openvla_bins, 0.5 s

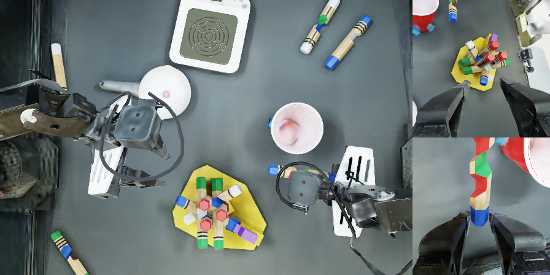R 248 81 747, -3 -10 99, 12 -99 -10, 22. L -72 51 623, 68 40 62, -14 90 -42, 37. Camera 863, -6 -7 -100

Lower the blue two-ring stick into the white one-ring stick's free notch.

92 129 102 155 115 152 0 174 106 127 92 100 133 153
